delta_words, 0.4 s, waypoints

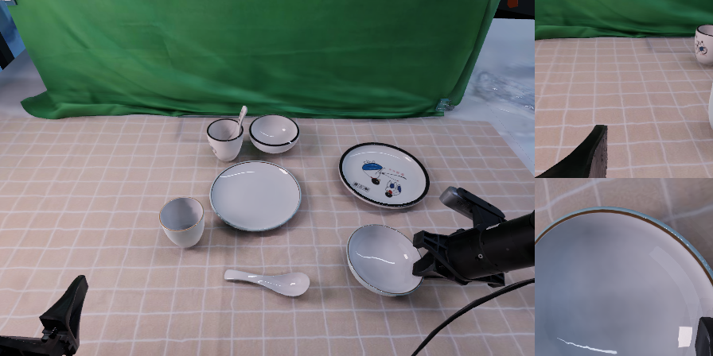R 263 477 255, -33 91 25, 89 39 -24, 4. L -253 365 166, 6 25 97, 100 -2 -6, 99. Camera 518, 2 73 68, 100 -3 0

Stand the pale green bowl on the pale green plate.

R left 1 up 9 near 1 tipaway 0 close 4
